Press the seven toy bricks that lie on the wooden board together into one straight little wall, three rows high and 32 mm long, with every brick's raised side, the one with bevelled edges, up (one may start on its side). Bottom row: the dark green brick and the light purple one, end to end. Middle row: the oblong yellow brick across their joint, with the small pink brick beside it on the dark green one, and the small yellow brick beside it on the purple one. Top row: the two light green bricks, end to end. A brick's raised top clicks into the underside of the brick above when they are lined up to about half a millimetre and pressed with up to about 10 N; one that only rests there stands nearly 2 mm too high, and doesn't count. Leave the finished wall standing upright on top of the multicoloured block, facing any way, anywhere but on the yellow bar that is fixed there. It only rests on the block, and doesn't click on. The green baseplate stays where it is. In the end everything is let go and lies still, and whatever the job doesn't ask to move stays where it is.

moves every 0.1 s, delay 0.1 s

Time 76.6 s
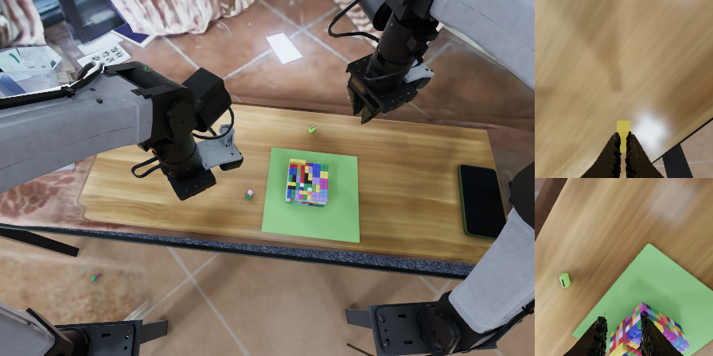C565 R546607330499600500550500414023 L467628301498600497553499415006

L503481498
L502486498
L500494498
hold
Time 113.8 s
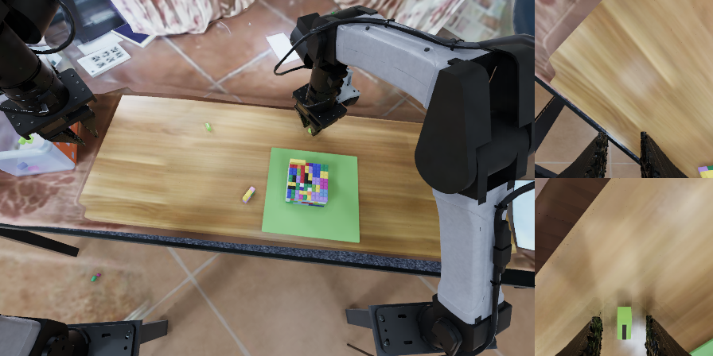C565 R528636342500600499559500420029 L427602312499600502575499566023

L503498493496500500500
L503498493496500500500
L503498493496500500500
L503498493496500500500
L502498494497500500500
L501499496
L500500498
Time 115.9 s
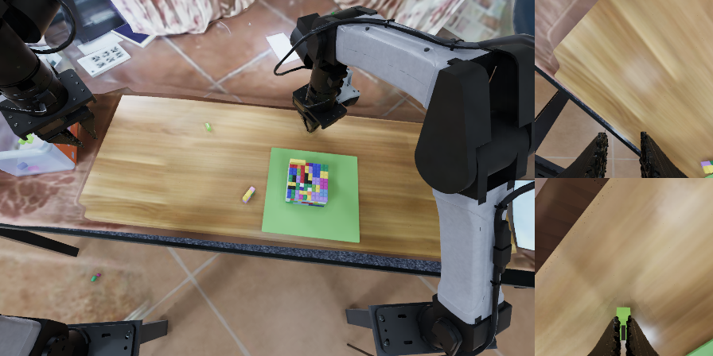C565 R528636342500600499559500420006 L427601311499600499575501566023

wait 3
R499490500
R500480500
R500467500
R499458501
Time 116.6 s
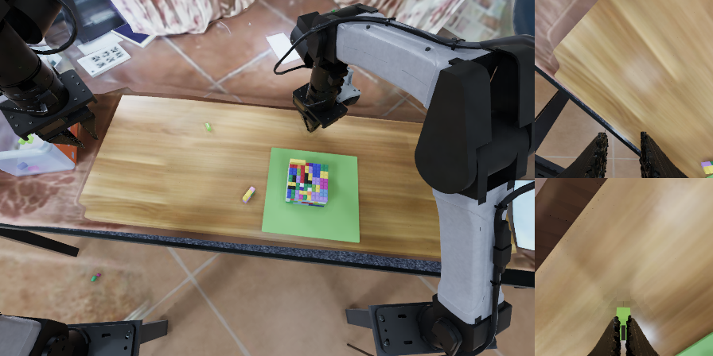C565 R528634342500600499560499420006 L427601311499600499575501566023

R490447484500496500495
R481441467499491500495
R471442447499488499495
R458439437501485501495
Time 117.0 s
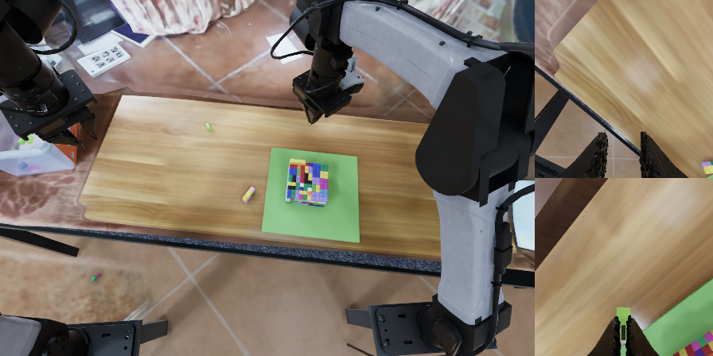C565 R526624339500600497562497421006 L427601311499600499575501566023

R452448432503485502495
R456464428501487501495
R459489430499490499495
R457504435499491499495
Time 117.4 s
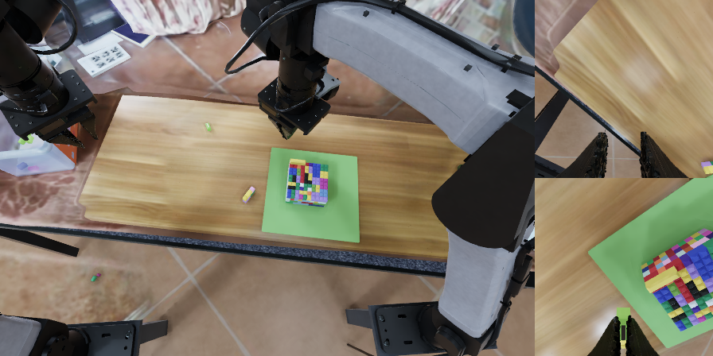C565 R510611319499600499577500436006 L427601311499600499575501566023

R467514456500494500495
R475516479503496503495
R482515496505500505495
R486516503505502505495
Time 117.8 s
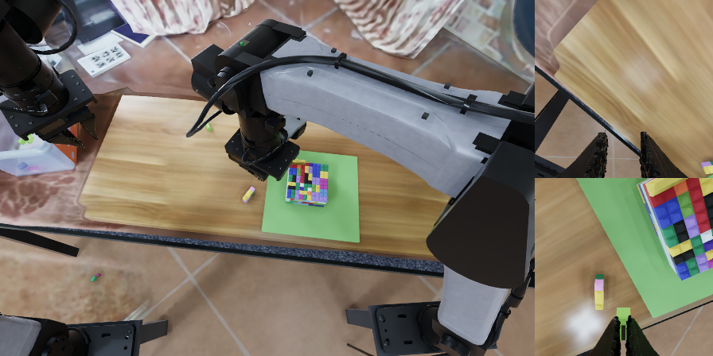C565 R500619303504600495584494446006 L427601311499600499575501566023

R485513502505502505495
R486512501504503504495
R487509500503502503495
R488508499502502502495
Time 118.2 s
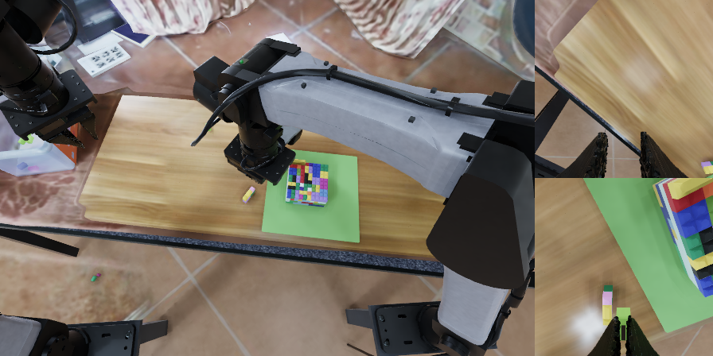C565 R499623304501600497584497445006 L427601311499600499575501566023

R491507498
R493507497
R494506497
R495506496
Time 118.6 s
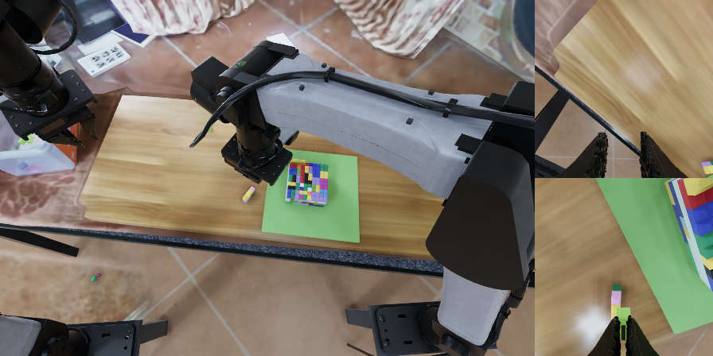C565 R497623305500600499584500445006 L427601311499600499575501566023

R495506496
R495506496
R495506496
R495506496
R495506496
R496506497
R498504498
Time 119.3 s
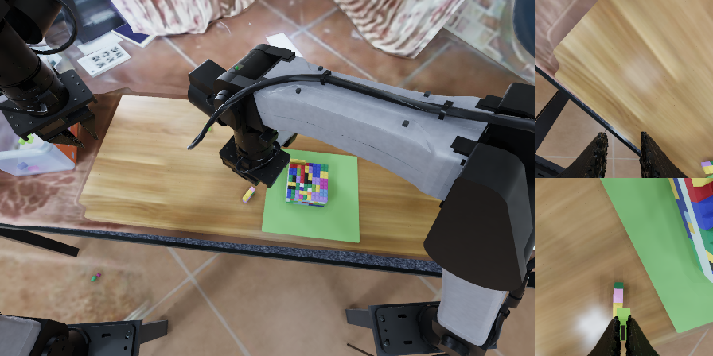C565 R496624304500600499583500445006 L427601311499600499575501566023

hold
hold
hold
R499504499
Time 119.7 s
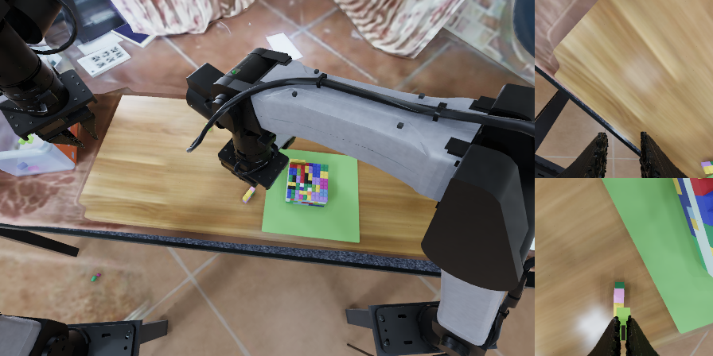C565 R496625304500600499583499444006 L427601311499600499575501566023

R498507499
R497508499501501500495
R496509499
R496509499
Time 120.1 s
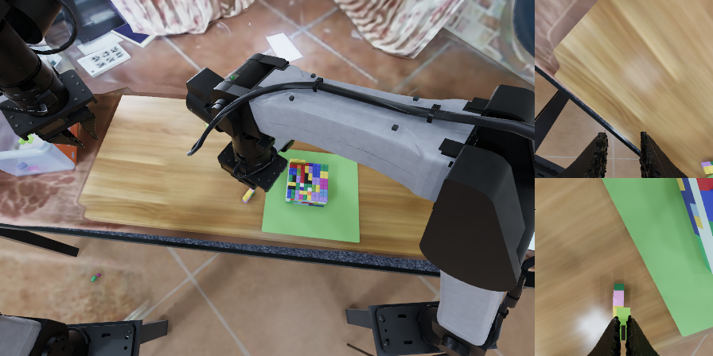C565 R495626303500600498583499444006 L427601311499600499575501566023

R496507500
R497505501500501500495
R498504501
R499503501
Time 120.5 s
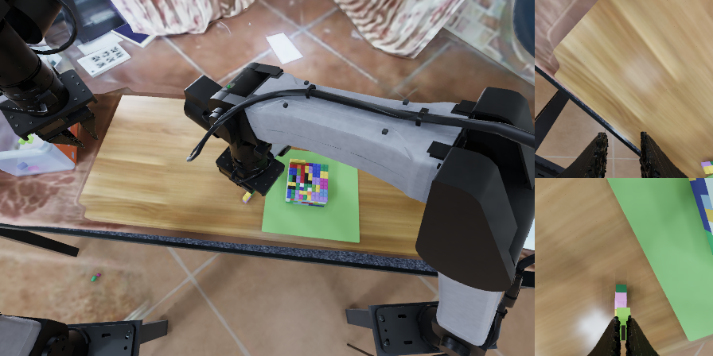C565 R494629302500600498582499443006 L427601311499600499575501566023

R499501501
hold
hold
hold
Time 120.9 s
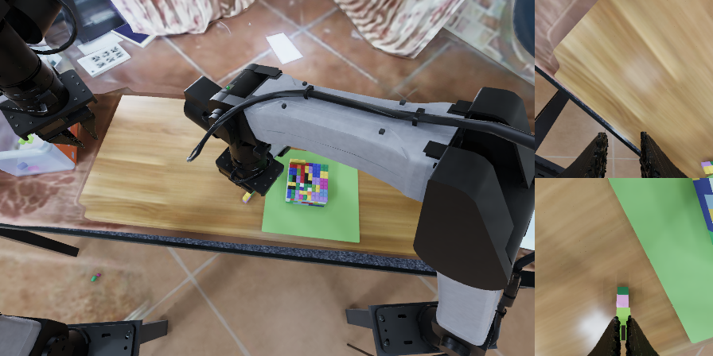C565 R494629303500600499582499443006 L427601311499600499575501566023

R499502500
R498503499
R498504498
R498504498
R499503499
R499503499
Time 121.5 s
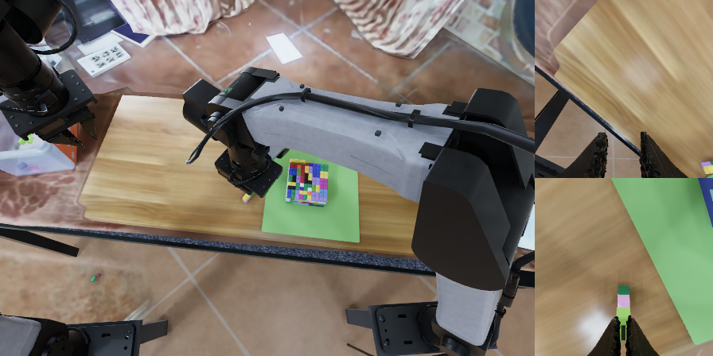C565 R494630302500600499582499443006 L427601311499600499575501566023

R500502499
hold
hold
hold
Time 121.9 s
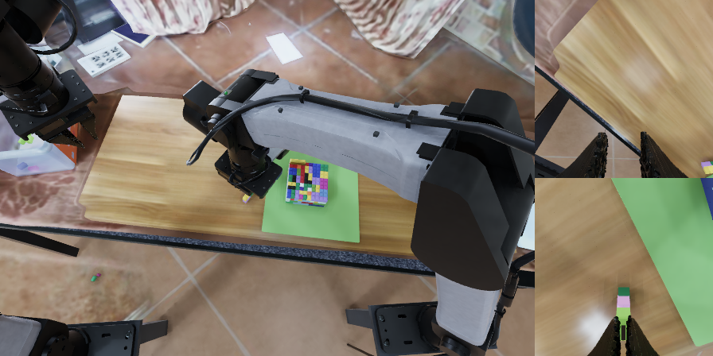C565 R493631302500600499582499443006 L427601311499600499575501566023

R499501500
hold
hold
hold
hold
hold
R499500499
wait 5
R500501499
R499502499
hold
hold
hold
hold
R500502499
R500503499
R502505499500501499495
R504509498499501498495
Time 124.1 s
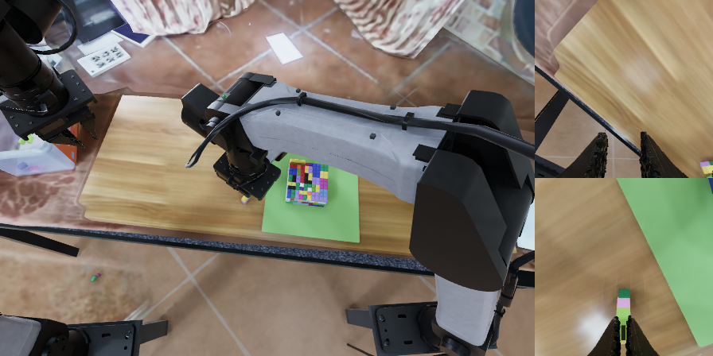C565 R493631301500600499582500443006 L427601311499600499575501566023

R506513496498501497495
R508518495497500495495
R510523493496500494495
R513529491494500492495
R516534489493500491495
R518539487492500489495
R518538487492500489495
R517537488493500490495
R508517494497500495495
R498498501501500501495
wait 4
R500500500
R500499500
R500499500500500500519
R500499500500500500519
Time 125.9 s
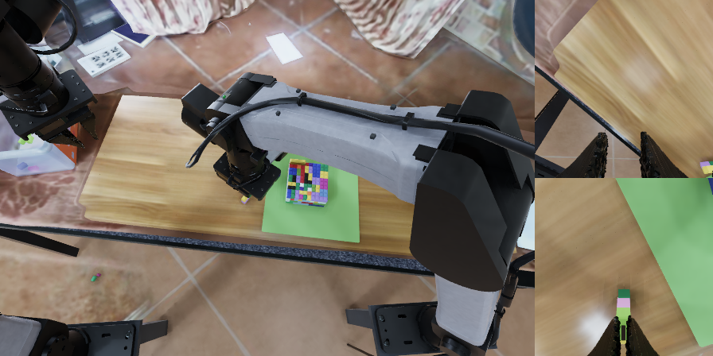C565 R493631301500600499582500442008 L427601311499600499575501566023

R500499500500500500514
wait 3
R501492501
R501485501
R501474501
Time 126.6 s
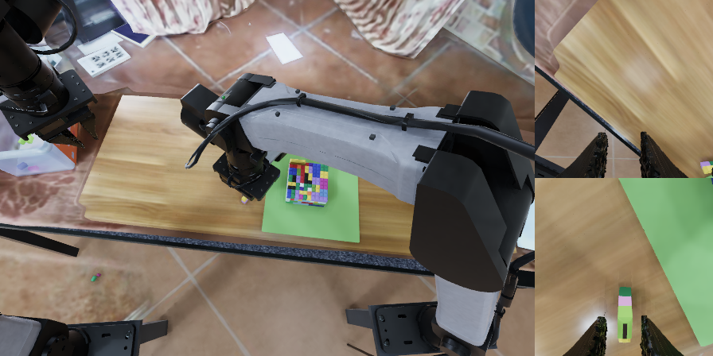C565 R493631301499600499582500443024 L427601311499600499575501566023

R500464501
R514452503502495500500
R531444503502490498500
R550440504504485497500
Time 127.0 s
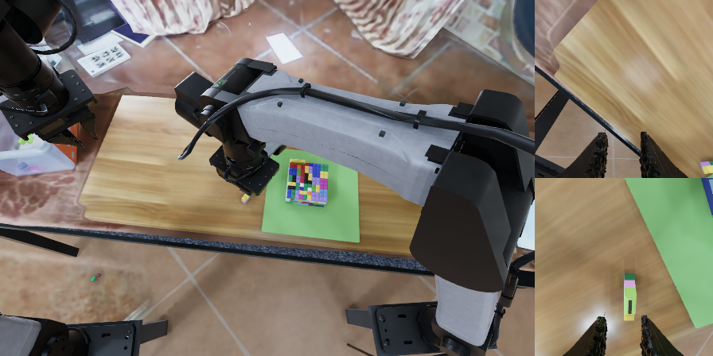C565 R493626301500600498583499444024 L427601311499600499575501566023

R562433508506481499500
R573437511508479498500 L524505512500504500506
R580448510507478496500 L548509525499507500506
R582460509507476495500 L568516535500511500500
